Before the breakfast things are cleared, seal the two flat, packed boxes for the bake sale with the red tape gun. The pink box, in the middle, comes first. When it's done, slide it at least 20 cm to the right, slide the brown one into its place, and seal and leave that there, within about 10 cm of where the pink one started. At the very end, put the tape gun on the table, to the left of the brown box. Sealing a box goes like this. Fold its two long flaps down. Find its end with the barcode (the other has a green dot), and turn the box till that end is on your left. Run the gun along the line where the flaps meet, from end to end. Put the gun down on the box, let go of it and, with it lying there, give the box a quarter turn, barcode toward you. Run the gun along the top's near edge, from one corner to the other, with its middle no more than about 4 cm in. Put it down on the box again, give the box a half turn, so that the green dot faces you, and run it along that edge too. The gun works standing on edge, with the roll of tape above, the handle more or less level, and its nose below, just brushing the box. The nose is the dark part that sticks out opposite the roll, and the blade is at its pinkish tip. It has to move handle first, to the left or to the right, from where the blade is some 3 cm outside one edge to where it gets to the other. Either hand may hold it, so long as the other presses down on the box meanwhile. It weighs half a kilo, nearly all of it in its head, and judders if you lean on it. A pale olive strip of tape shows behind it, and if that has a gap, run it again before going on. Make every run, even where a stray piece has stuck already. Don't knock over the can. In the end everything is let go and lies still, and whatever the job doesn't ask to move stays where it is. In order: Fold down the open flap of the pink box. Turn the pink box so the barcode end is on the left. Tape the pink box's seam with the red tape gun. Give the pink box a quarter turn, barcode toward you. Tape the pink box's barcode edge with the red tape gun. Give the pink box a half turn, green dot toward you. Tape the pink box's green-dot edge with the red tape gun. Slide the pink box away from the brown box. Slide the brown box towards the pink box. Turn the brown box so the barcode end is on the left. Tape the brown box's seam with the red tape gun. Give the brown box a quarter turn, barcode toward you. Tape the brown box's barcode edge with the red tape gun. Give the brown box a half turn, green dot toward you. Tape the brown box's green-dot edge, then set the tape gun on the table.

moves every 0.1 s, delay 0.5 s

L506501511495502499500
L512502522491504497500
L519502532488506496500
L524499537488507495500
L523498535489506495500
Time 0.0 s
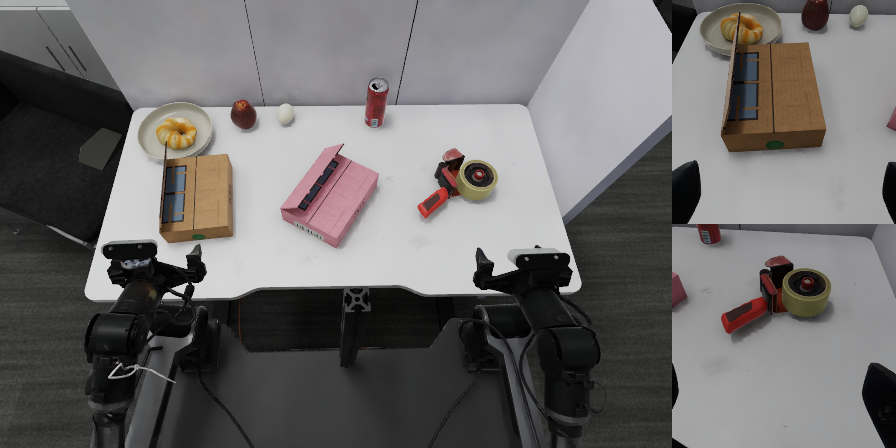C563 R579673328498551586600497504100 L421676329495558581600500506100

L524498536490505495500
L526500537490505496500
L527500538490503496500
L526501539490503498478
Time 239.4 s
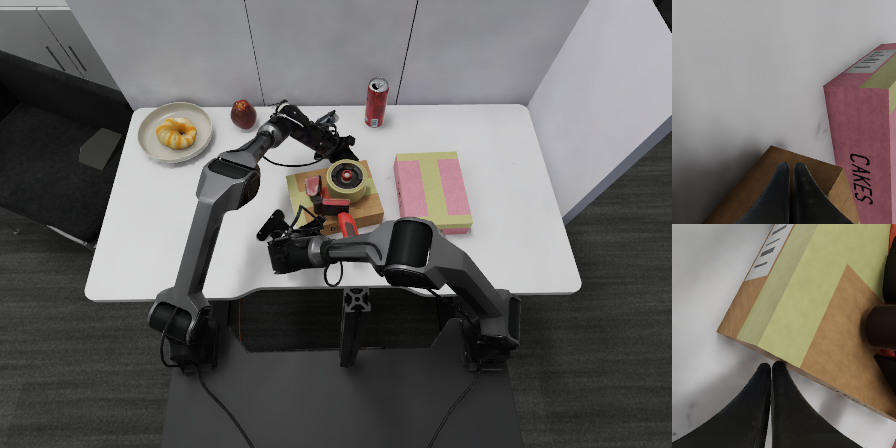C563 R484723359516581556561447559000 L513723414575566493564426481000

L498503498
L498503498
L498503498
L498503498
L498503498
R502489494 L497494503
R503477487 L496485507499500500500
R508462483498499503500 L494472515502497500500
R511454478495497507500 L492459525506493500500
R514460482490497511500 L491456531511488500500
R517470487487498514500 L490453535516484499500
R512483491487498513500 L490454538518483498500
R507486496488500515500 L485456540521481499500
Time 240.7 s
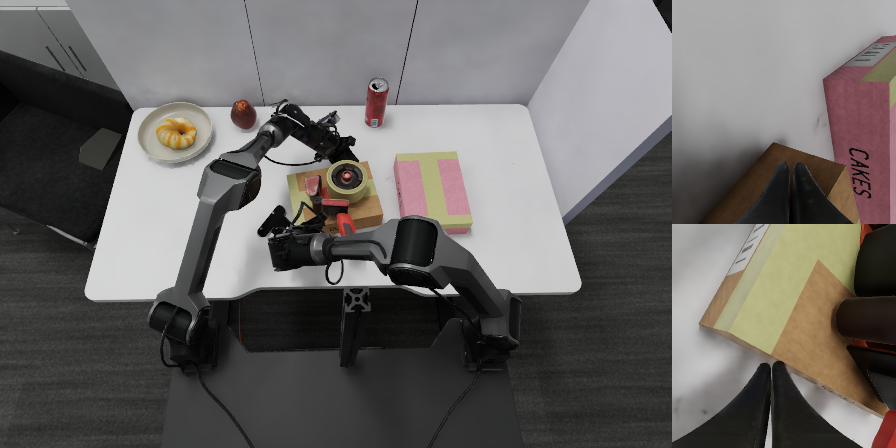C563 R486718360517581557563447557000 L513723413574567489564426482000

R504484500488502517500 L480457539522480500500
R499489497490501515500 L481460538520482500500
R496490503490504515500 L476459535522482501500
R493491509489507515500 L470458532523482503500
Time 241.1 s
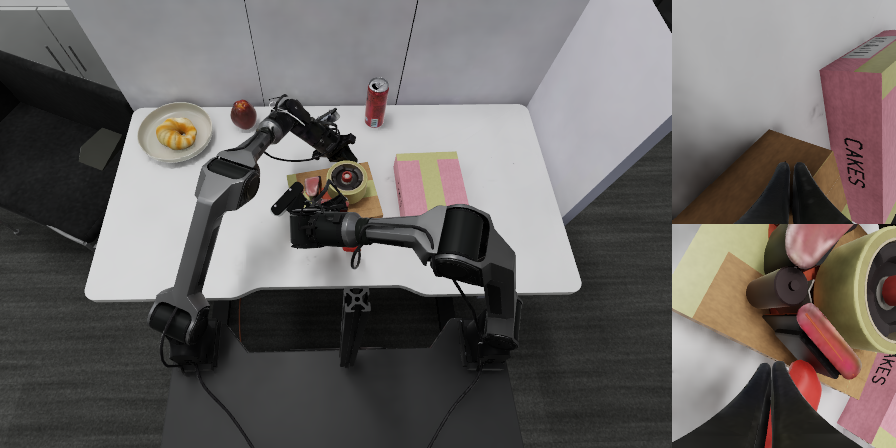C563 R494701361511585552570456557000 L512719412571570491568429482000

R490492516488510515500 L459459527525482505500
R487491519488512515500 L452458524526482505500
R486498509490508511500 L460461525522484503500
R487505507490507509500 L459463522519487502500
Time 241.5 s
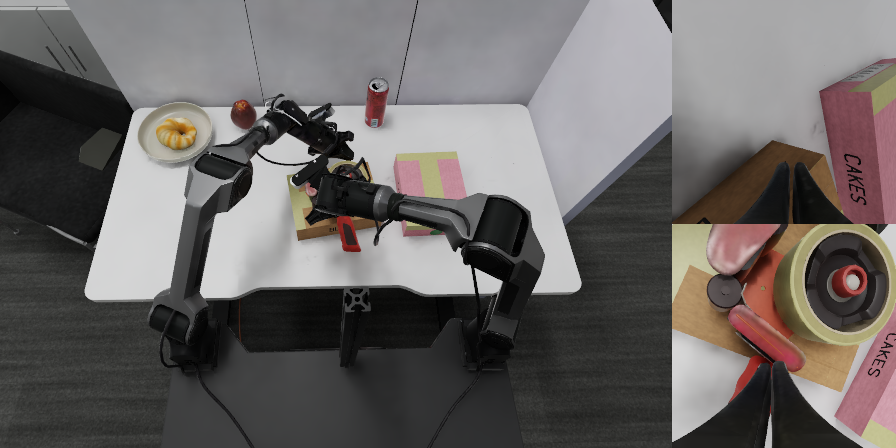C563 R500694366502590544579472554000 L509715413568573506572433481000

R487507509489507509500 L455465518516489502500
R485507510490507509500 L454466517515490501500
R486507512490507510500 L454468513513492500500
R487508514490508512500 L454469508510495498500
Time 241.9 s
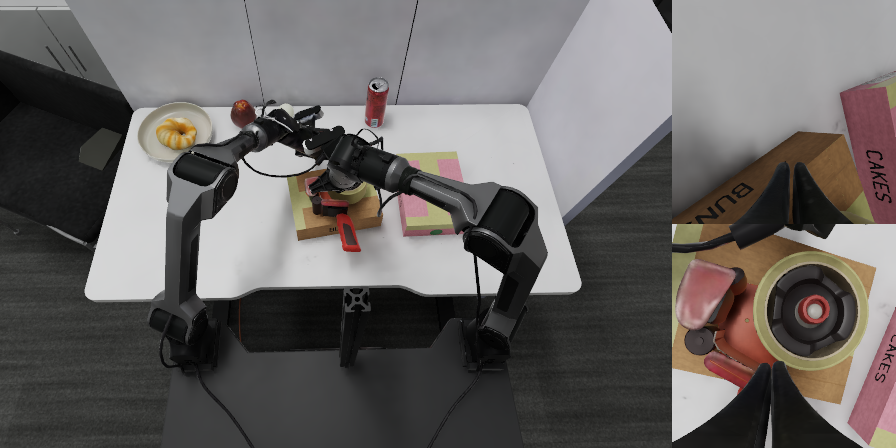C563 R502688376495593536590489541000 L501712411561576521579443477000

R486508512491507511500 L458470507509496498500
R486508513491507512500 L461472501507498498500
R486508515491508513500 L463474495506500498500
R485508513492507513500 L467476497506499498500
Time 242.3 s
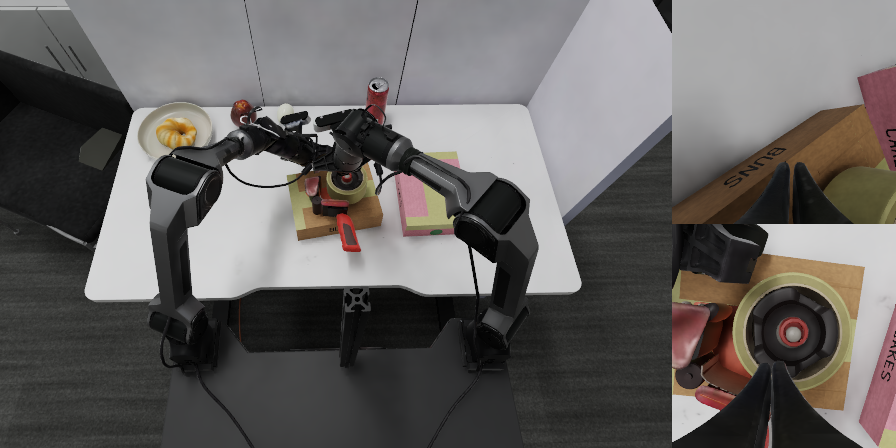C563 R503688384493595529596498529000 L492711406557578526582448474000

R485508513493507513500 L470479494507499500500
R484508514493508514500 L471481491507498501500
R483508512493507513500 L474482493507497502500
R483510511492508514500 L478483491507497503500
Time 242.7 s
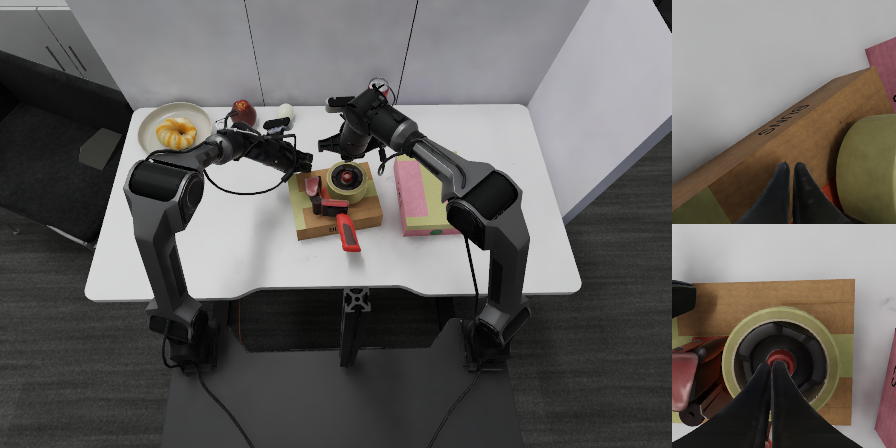C563 R506688393488596524598509515000 L482709398559578521580448469000

R483512511492509514500 L481485488508497504500
R482512509492508514500 L483486491508497504500
R482515509492509513500 L490487491508497504500
R482519508491509514500 L497488488509498505500
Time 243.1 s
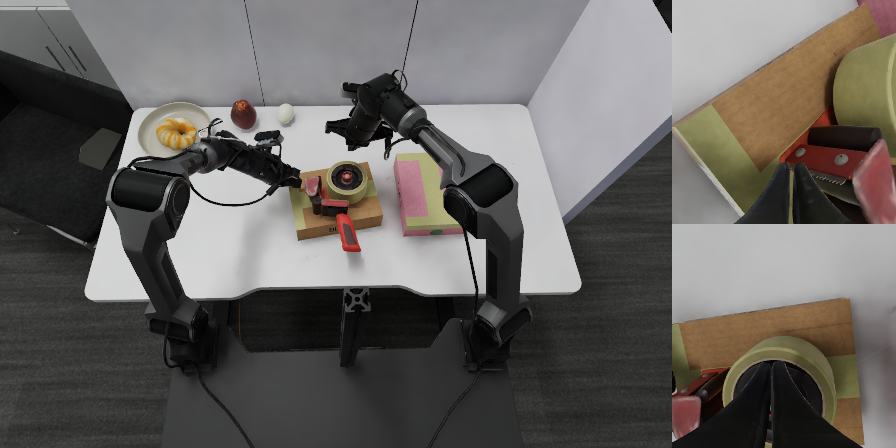C563 R508689401480596521598520502000 L477709387561578513576447464000

R481518506491508513500 L499488492509497505500
R481522505490508513500 L505490496511496506500
R480524505490509513500 L511491498513496506500
R479523503490508512500 L512491502513495505500
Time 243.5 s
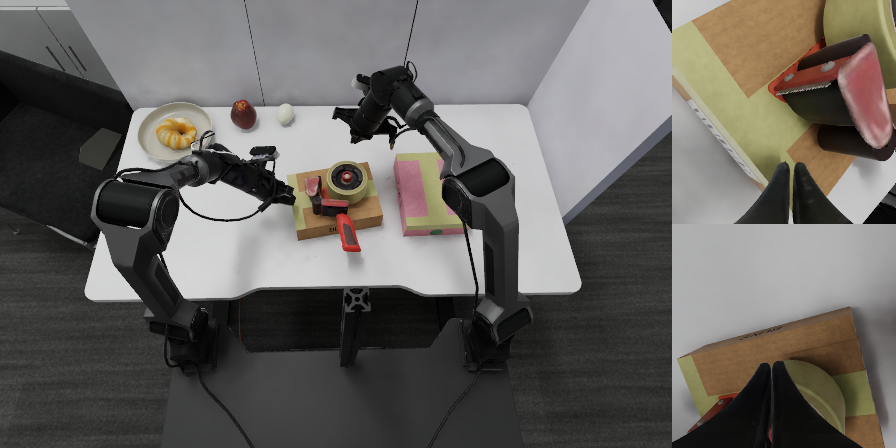C563 R510691408473595517595530487000 L474709375559581507576448460000

R479524503490508511500 L514489507514494503500
R479523502490508511500 L514487512515493502500
R479522500491507510500 L514486515515492500500
R479519498492505509500 L511485519515492499500
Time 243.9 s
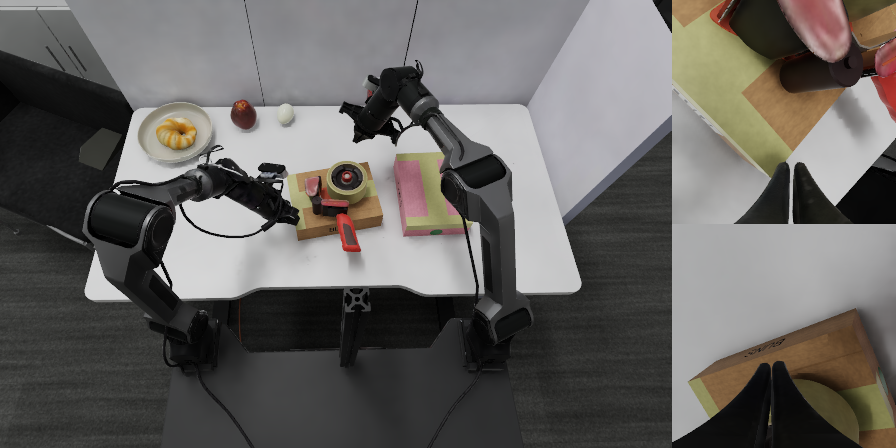C563 R511697412466593512589536471000 L477711362554584501575452454000

R478517496494503508500 L507486524513491498500
R478515495495501507500 L504486527512491497500
R478513495496501506500 L503487528512490496500
R478513495497500505500 L502488528511490496500
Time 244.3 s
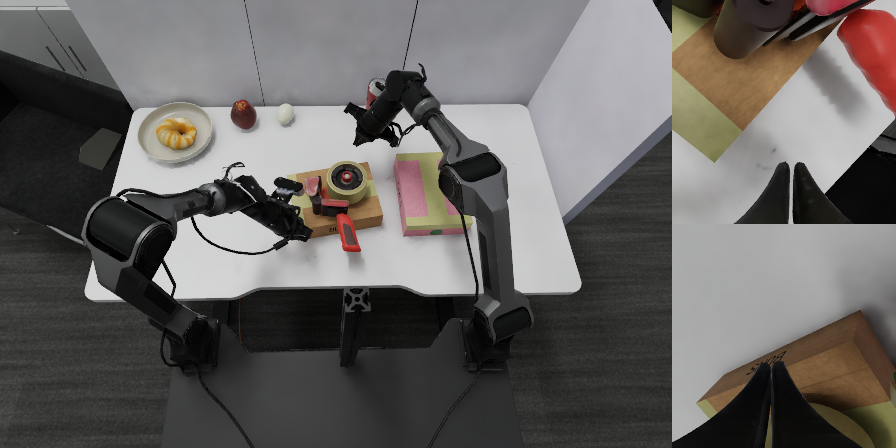C563 R512704415461592506582538457000 L483713353549587501575459447000

R478512496497500505500 L503488528511490496500
R478512496497500506500 L503488529511491496500
R478512495497501506500 L503489528510491496500
R478509495497500505500 L502488529510491496500
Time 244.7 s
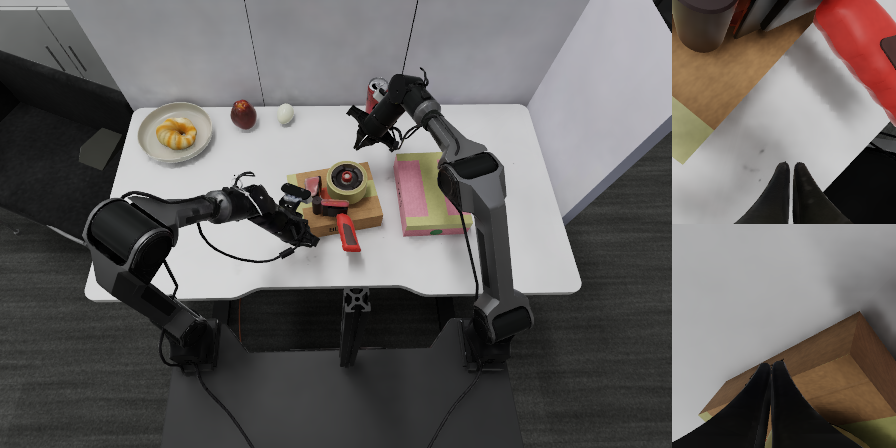C563 R512709415458591503578538450000 L486714351547588503575463445000

R478507494498500505500 L501487530510490496500
R478505494499499505500 L500486530509490497500
R478504494499499505500 L499485530509490497500
R478504493499499504500 L499485530509490497500
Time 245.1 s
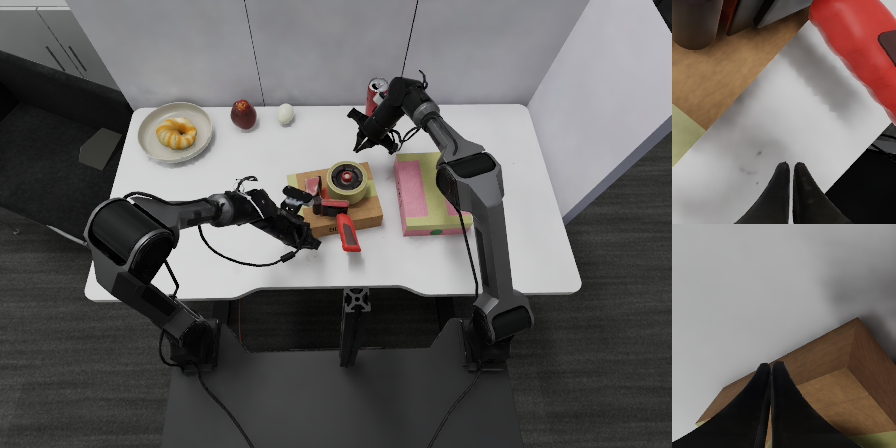C563 R513712416457590501577537448000 L487715350547588505574463444000

R478504493499499504500 L500485530509490496500
R481504495499499503500 L500485527509492496500
R486504496 L500487521507494497500
R492502498 L501491513505496498500
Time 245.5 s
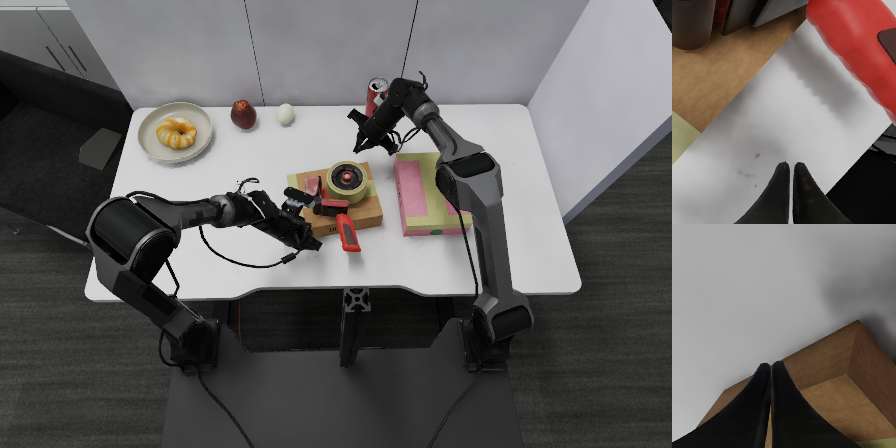C563 R513713416457590501576537447000 L487715350547588505574463444000

R497499501 L501495507502498499500
L500498503
hold
hold
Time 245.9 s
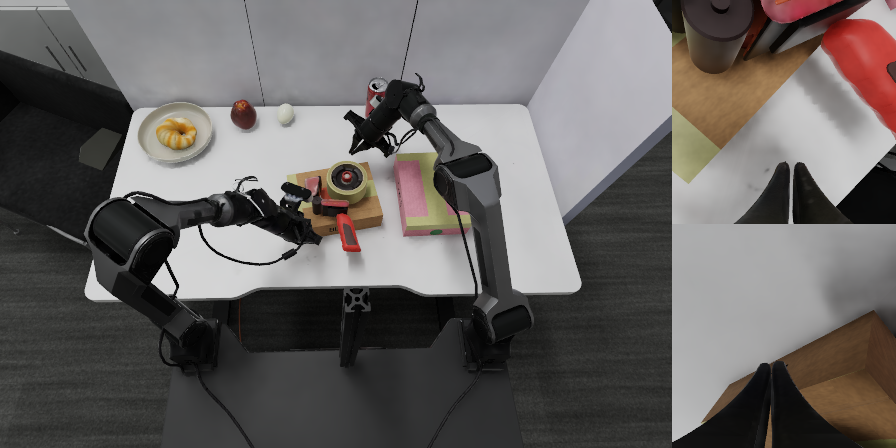C563 R509714415454589499575538446000 L487714354548587512577465446000

hold
hold
hold
hold
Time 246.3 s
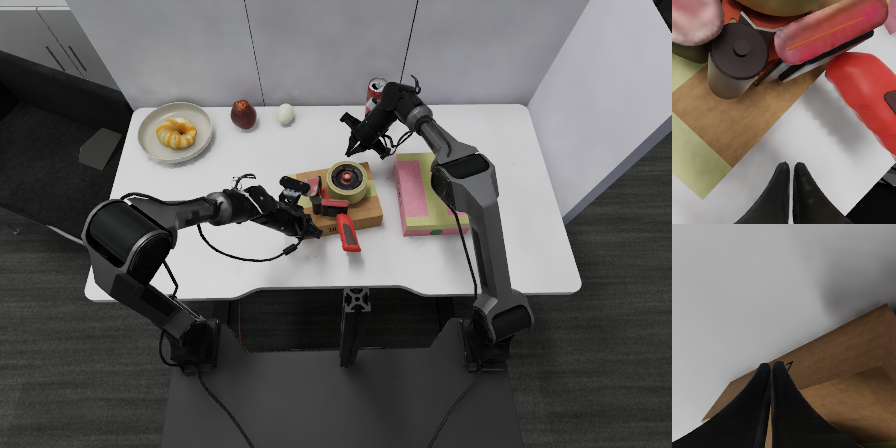C563 R507714414454589499575538447000 L487712357549586516578466447000

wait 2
R501510499499499500500 L500510498501502500500
R502519499498499499500 L499520497502504500500
R503528497497498498500 L496529498502505502500
R504533496496498498500 L493535499502504503500
R505525489497498499500 L491527507501502503500
R506517483497498499500 L490519513501501503500
R510508486497502499500 L488511514
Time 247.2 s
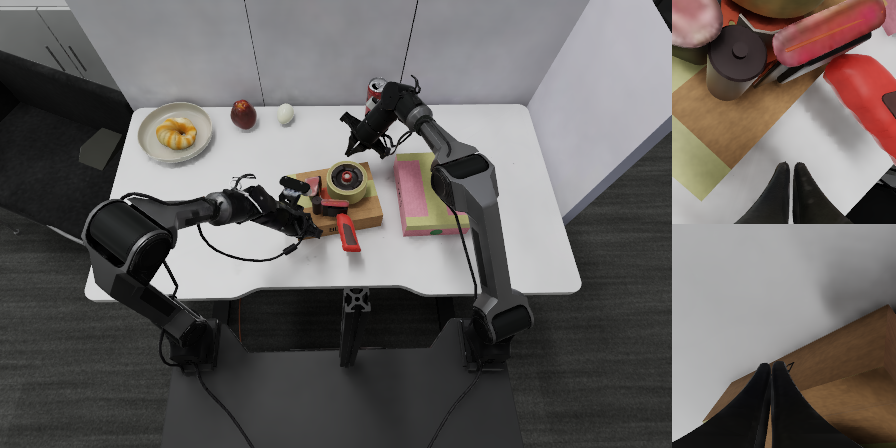C563 R507715414454589499575538447000 L488712357550585516577465446000

R514506487495505497500 L488507513501501503500
R520507484490509495500 L483505517502502504500
R526507481487513493500 L479505522502502505500
R530508477486515491500 L476506528501501505500
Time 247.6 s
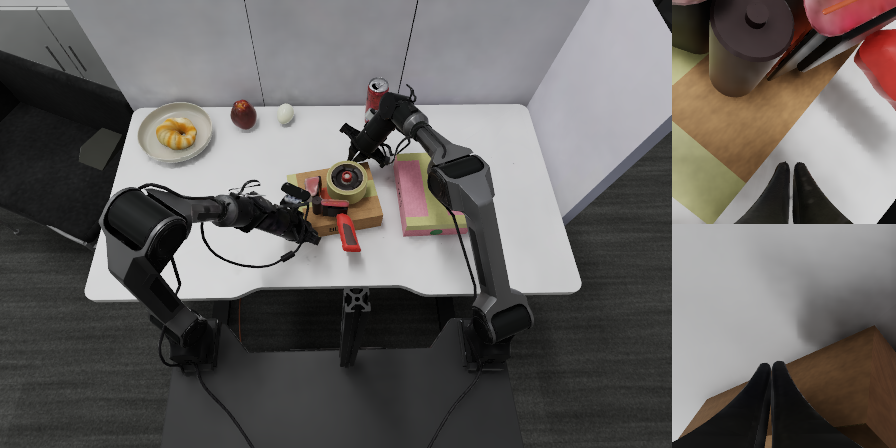C563 R508723413455589496577536447000 L486720359550585517575468442000

R532510474485516489500 L475507532500501505500
R531511470484516488500 L477507533499501505500
R529512467484516487500 L479507534499501505500
R527513463483516487500 L482505535498502503500
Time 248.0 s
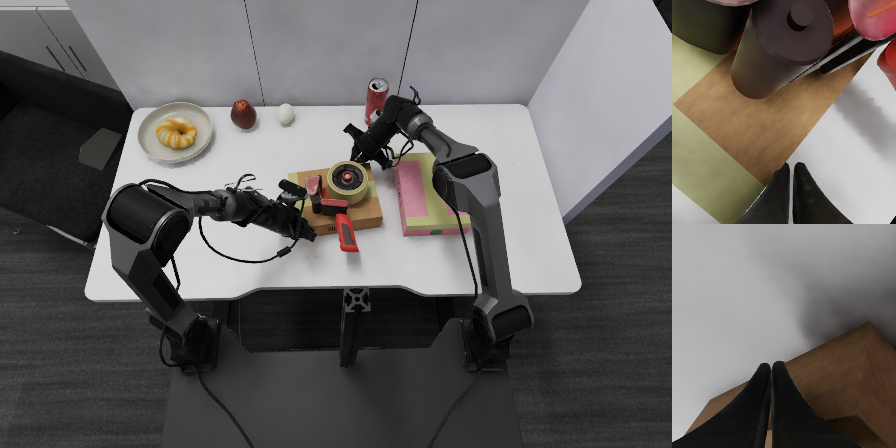C563 R510723412455589499572535440000 L484721361550585514573467440000

R525514460483516487500 L485504535497503502500
R522514456482516487500 L488503535496505501500
R519513453482516487500 L491503534495505500500
R514513449482516489500 L494503534495506498500
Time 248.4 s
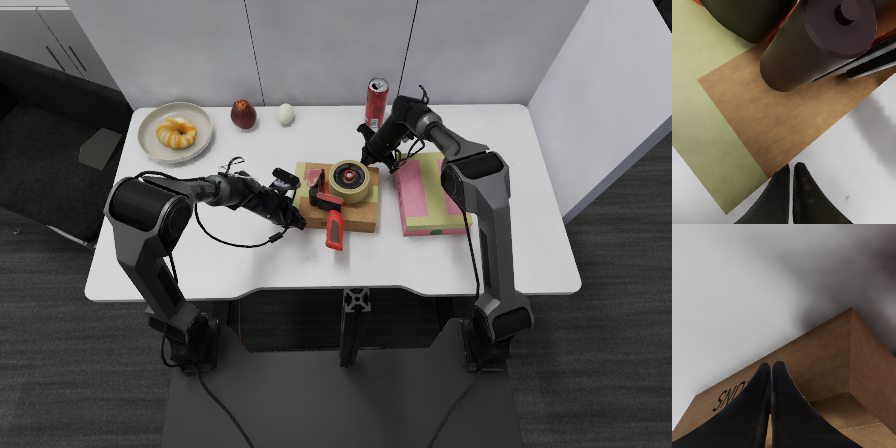C563 R518721409462592499559524422000 L478721368548587510571468437000

R510512445482515490500 L497502535495505497500
R504511444483513493500 L500502534496505496500
R500509445485512495500 L503501531496505496500
R495507447486510499500 L506501528496504495500
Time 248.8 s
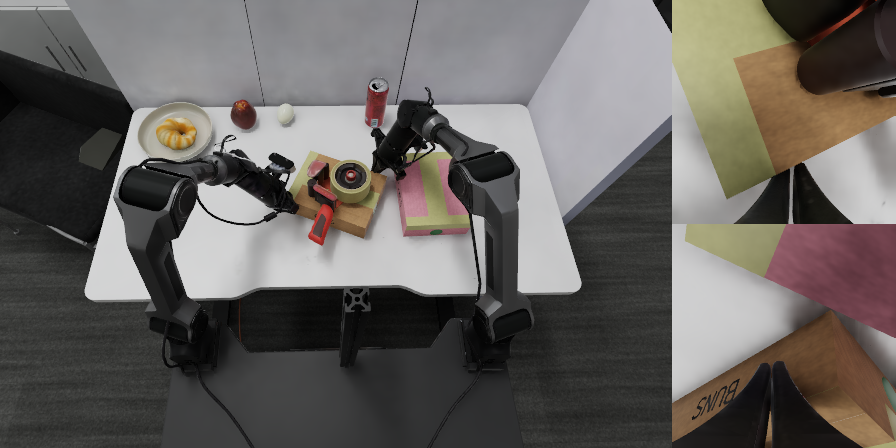C563 R526721404471596498542510410000 L474722378548588502568465435000

R491505452488508502500 L508502524496503495500
R490504463490506503500 L507502516497502496500
R488502470492504506500 L508502511498500496500
R488501474493503507500 L509503509498500496500
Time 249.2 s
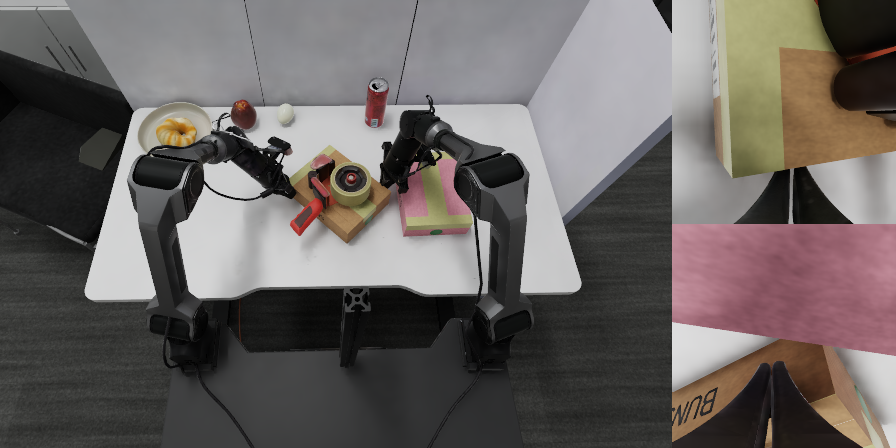C563 R530722392478597491523496403000 L472722389551586494562459434000

R488500475494502507500 L510503509498499496500
R489500478494502506500 L510502507498499496500
R491500483496501504500 L509502504498499496500
R491500484496500505500 L509502503498499496500
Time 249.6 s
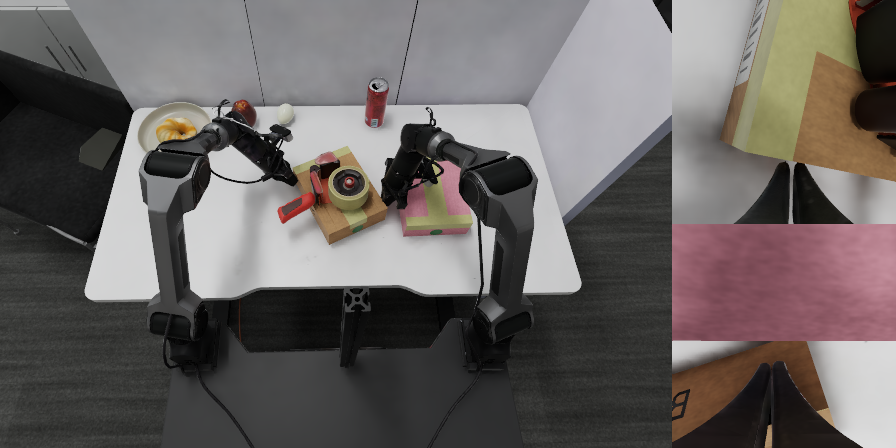C563 R530723381477596484514487402000 L473722398554584491559455433000

R491500485496500506500 L510502503498499497500
R491500484496500506500 L510502503498499497500
R491499484496501507500 L511502503498499496500
R493499487497501505500 L510502501498500497500
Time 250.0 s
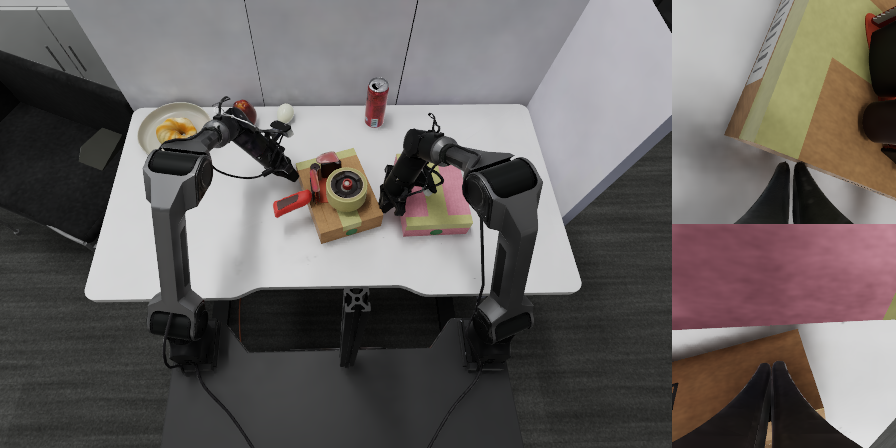C563 R528723376470594481511483402000 L474722401556582491558453433000

R495499490497500503500 L509502499498500497500
R496499493498500502500 L508503497
R497499493 L508503497
R497499493 L508502497
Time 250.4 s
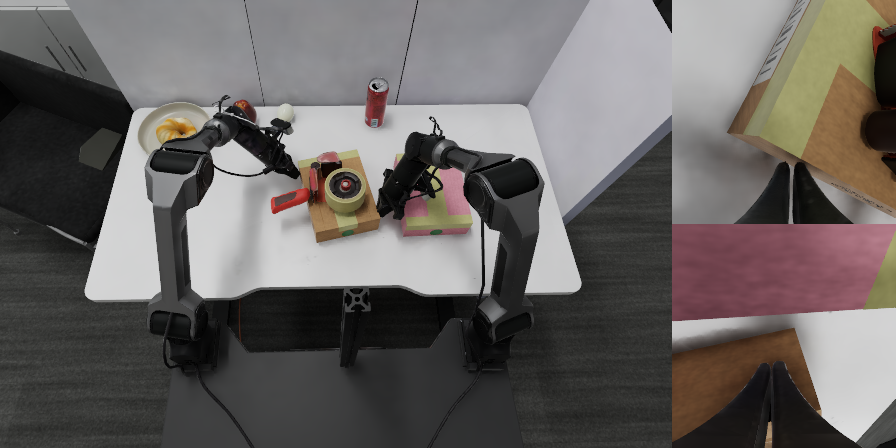C563 R526723374466591479511482402000 L474722403558581492558452434000

R497499493 L508502497
R497499495 L507502496
R498499496 L506502496
R498499497 L505501496
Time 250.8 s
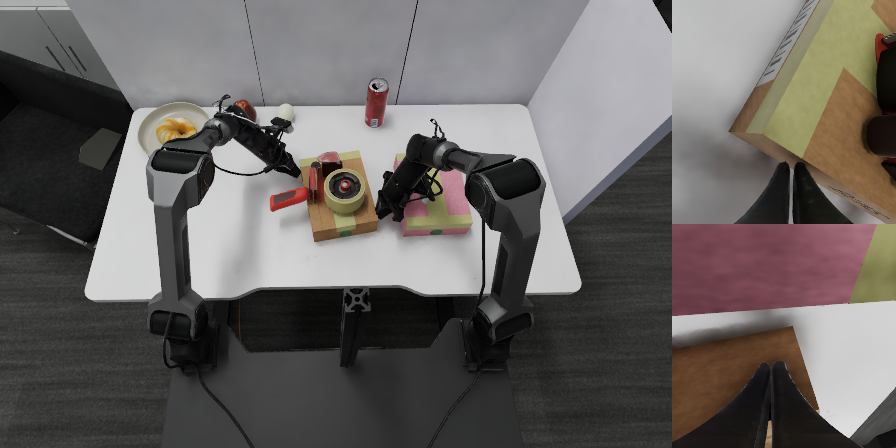C563 R525723372463590478511481402000 L475722404558581492558452435000

R498499498 L504501497
R499499499 L503501497
L503501497
L502500497
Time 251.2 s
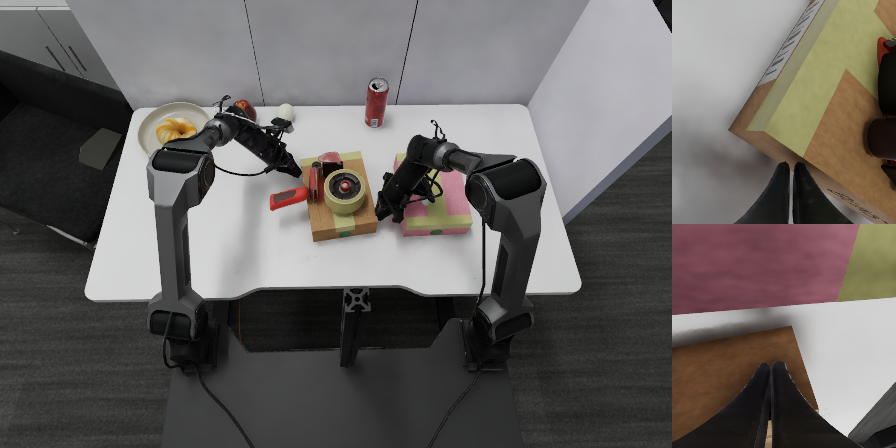C563 R525723371462590478510480403000 L475722404560580492558450436000

L502500498
L501500498
hold
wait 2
R506488502 L498496499
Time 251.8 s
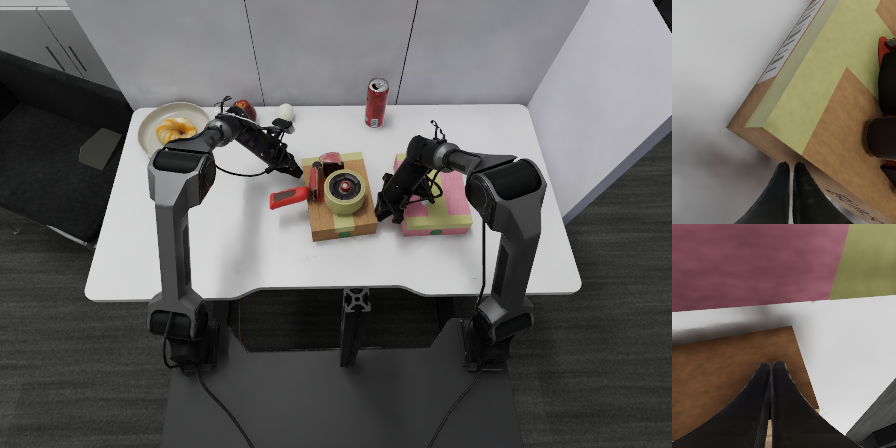C563 R525723371462590477511480403000 L476722404560580492558450436000

R513477502 L495491498
R518466502503497500500 L492486498
R521460503506493499500 L488481500
R520473503504495498500 L487483503
R516483502507490497500 L483481505503498501500
R512489501511486496500 L478479506504497502500
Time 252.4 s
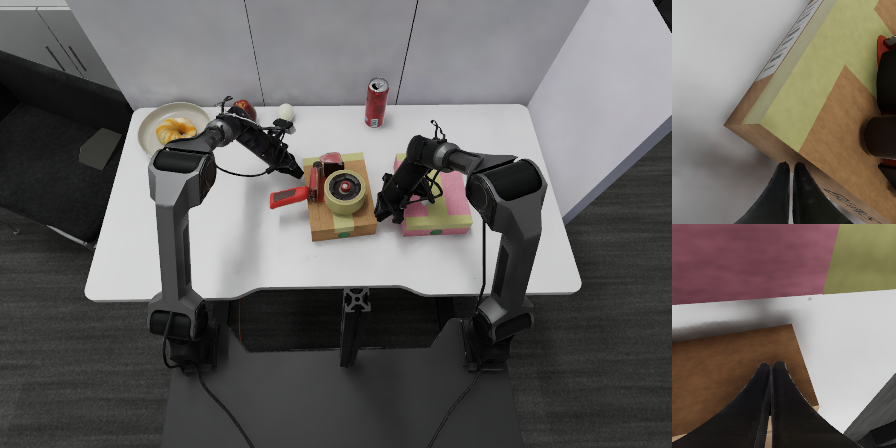C563 R525721370462589477511479403000 L477722403560579491557449436000

R508489500514482496500 L477480508506493504500
R506489500515481496500 L478483510506490505500
R504491501515481496500 L481491512507487506500
R504492502516481496500 L483496515508486506500
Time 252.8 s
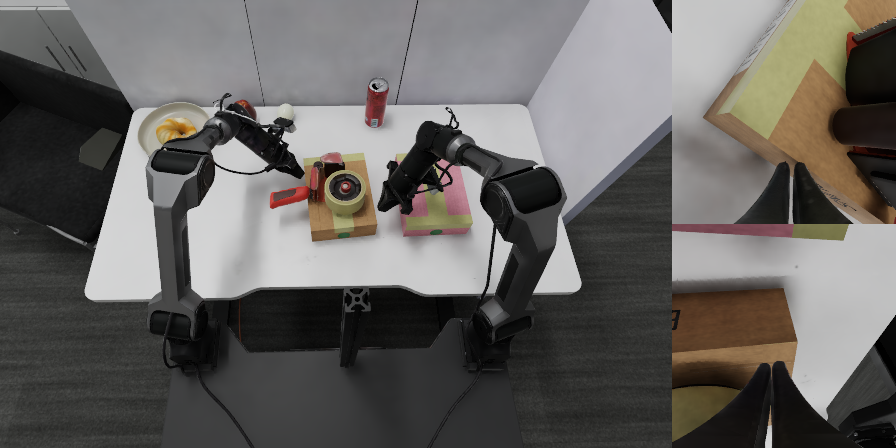C563 R527709370460589479517484403000 L477718401561578488555447435000

R504492503516480496500 L484498516508486506500
R503492504516480496500 L487498515508486506500
R502493504516480496500 L488498514508486506500
R502493504515480496500 L488498514509486506500
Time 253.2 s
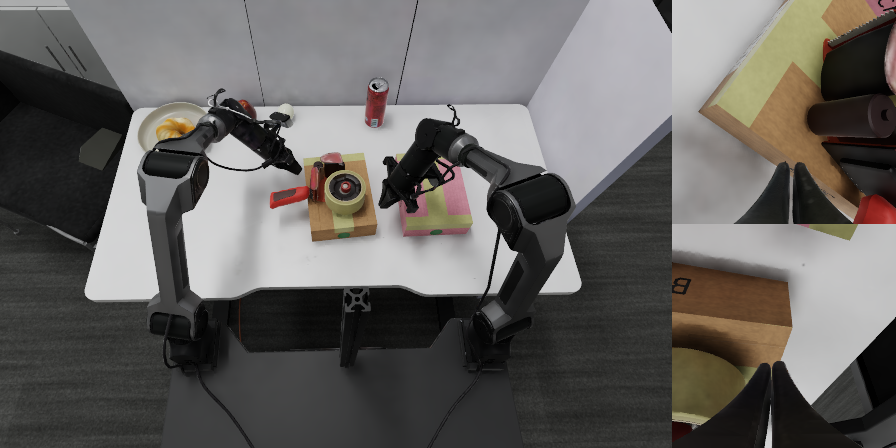C563 R526704369464592483536497407000 L476712400561579491557449436000

R501493505515479496514 L487498515509486506500
R500493506515479496506 L487497515509486505500
R499492508514479495500 L486496515509486505500
R498491509514479495500 L485496514509486505500
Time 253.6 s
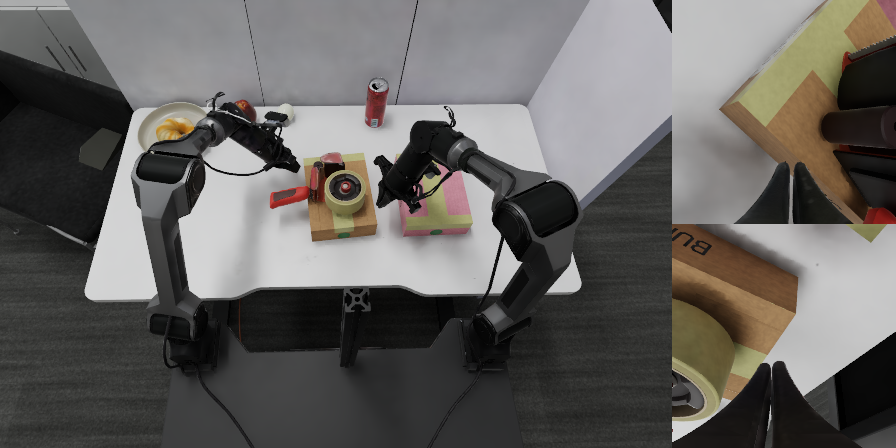C563 R525700368468594490556510418000 L475712402558581502567454442000

R497491511514478495509 L485495514509486504500
R496492510513478494509 L485494514509486504500
R496493510512478494510 L484493514509486504500
R495494510511478493506 L484492514509486503500
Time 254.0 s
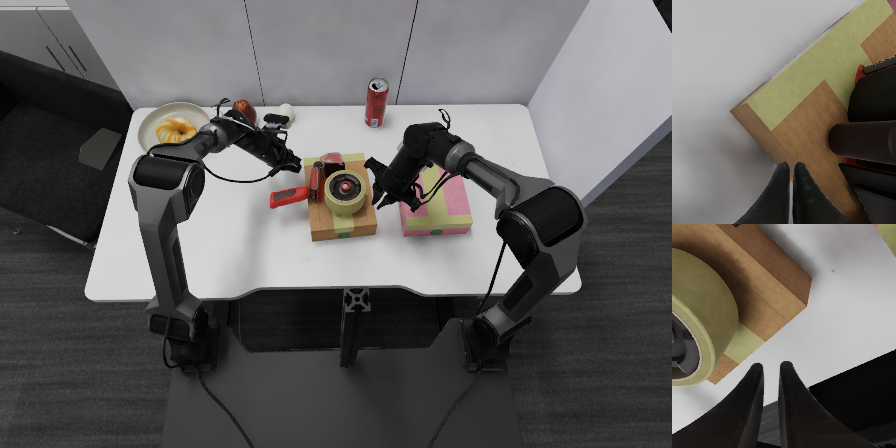C563 R522697367471596495574519436005 L476713402554583512575459448000

R495497511510477492508 L484492514509486503500
R495500510509477491505 L483492513509485503500
R495502510509477491508 L483490513509485502500
R495502510509478492506 L483489513509485502500
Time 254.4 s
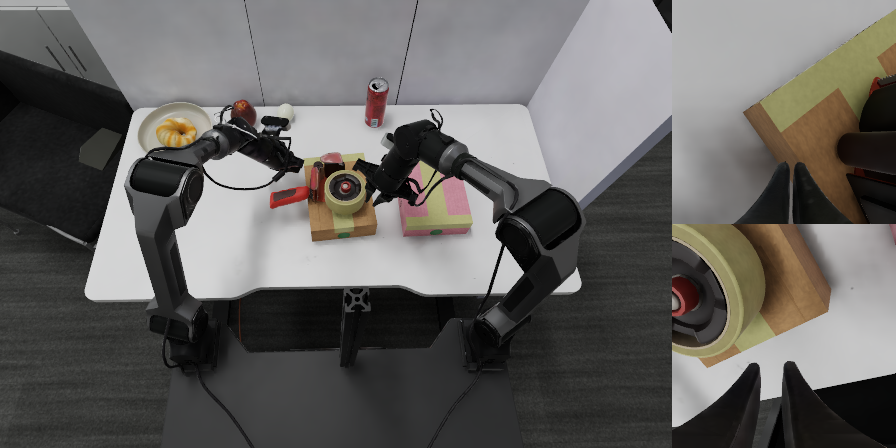C563 R518694367473596500588524459013 L475713402549584522582464455000

R495502511509478492508 L482488513508485501500
R494503511509478492505 L482487513508485501500
R493503512510477492507 L482487513506486500500
R493503512510477492506 L483487514504487499500
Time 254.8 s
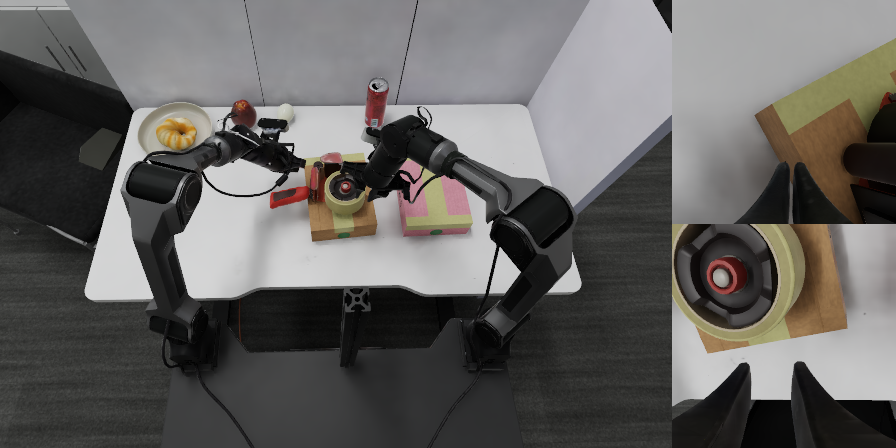C563 R514691368477597504596524486023 L475713403544584532587467464000

R492503512510478492508 L484487514501488498500
R492503512510478492505 L484487514499489498500
R492503513510478492508 L484486514498491498500
R492503513511478492506 L484486514497492498500
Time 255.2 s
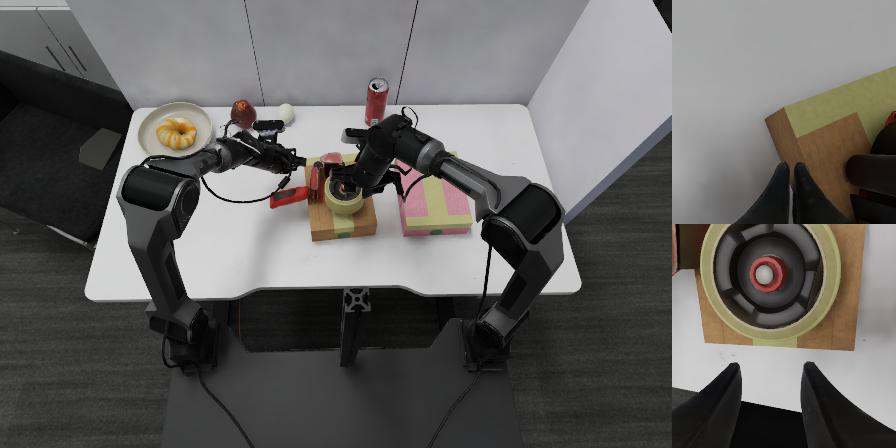C563 R509691369480598507597519513033 L473711403540582540591468475000

R491503513511478492508 L482488514496492498500
R490503513511478492506 L481489514495492498500
R489502514511478492508 L480491514495491499500
R489502515511478492505 L480493513494491500500
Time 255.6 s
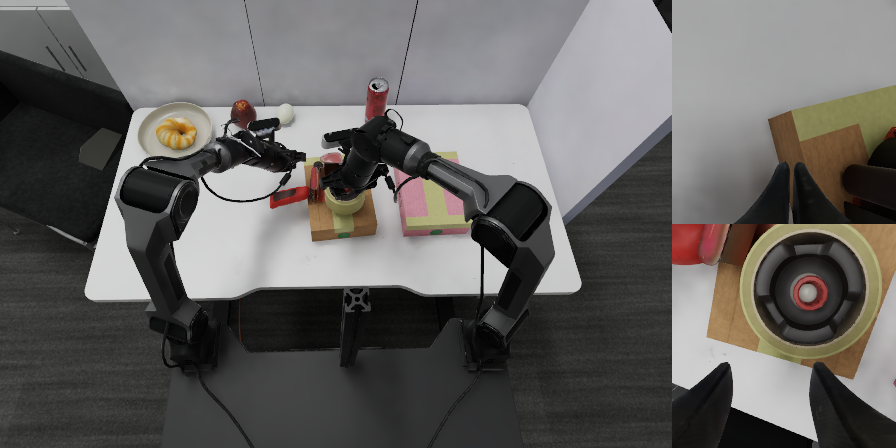C563 R504691370482598510591512539043 L473710403539583540592463486000

R490502515511478492505 L479493513495490500500
R490503515511478491500 L479493513496489500500
R490504514511478491500 L480492513497488500500
R490504514511478491500 L481491513498487500500
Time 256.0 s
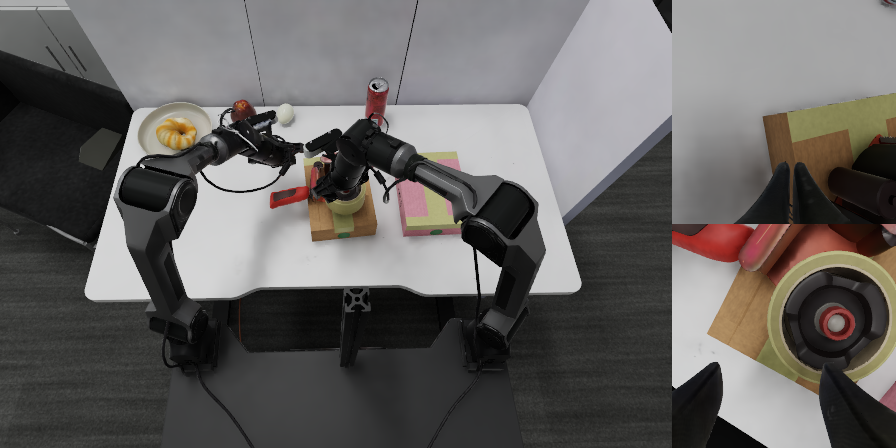C563 R499691371485598515579503562053 L473707404541584535591458495000

R491505514510478491500 L481491514498487500500
R491506515510478491500 L481491514499487500500
R491507515510478490500 L481490514499487500500
R491508515509478490500 L481490514498487500500
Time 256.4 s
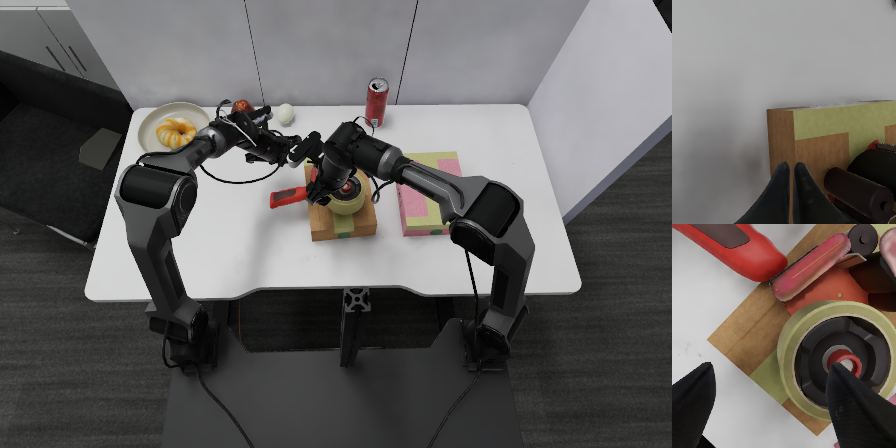C563 R494691372486597520560492580059 L471705404540586530589456507000

R491509515509478490500 L481490515498488500500
R492509515509478490500 L480490514497488500500
R493510514509478489500 L480492514497488501500
R493510514508478489500 L480492513497488501500
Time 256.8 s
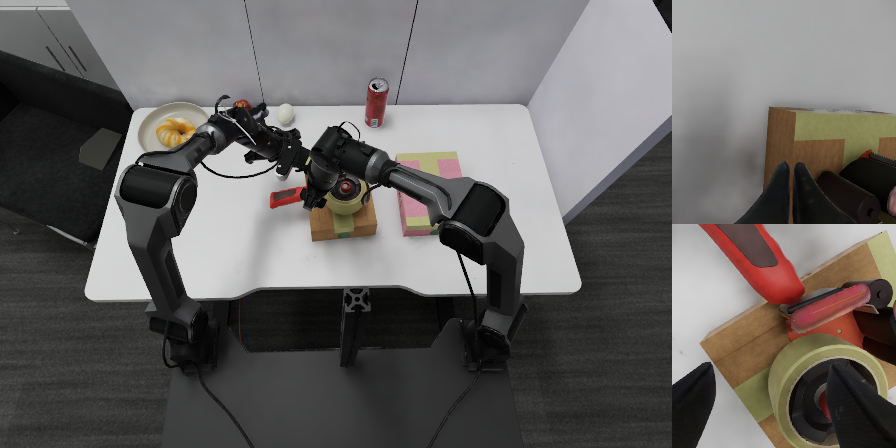C563 R489693373487596524536482591059 L471704405539587529587455520000

R493512514508478489500 L479492513497488501500
R494512514507480489500 L479492513497488501500
R498510513506486492500 L480494513499490502500
R500509513505491494500 L481495513501492502500
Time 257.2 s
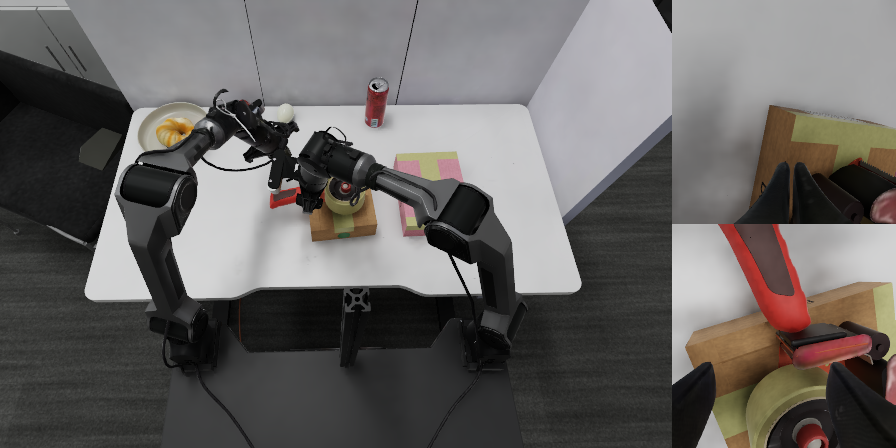C563 R484695374488596527510474596059 L470702406538589527583455532000

R502509514504495496500 L482495513502493502500
R502509515504497497500 L482495513502494502500
R502510515504497498500 L482495513502494502500
R501509516505498498500 L482495513502494502500
